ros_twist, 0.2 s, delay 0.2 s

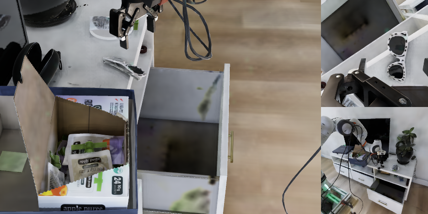R 622 -232 87, -1 -2 -100, 56 83 -2, 87. Camera 432 829 747, 10 -77 -63, -99 -13 0

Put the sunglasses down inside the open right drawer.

twist: {linear: {x: -0.002, y: 0.001, z: -0.039}, angular: {x: -0.01, y: 0.00, z: 0.00}}
gripper: {position: 0.087}
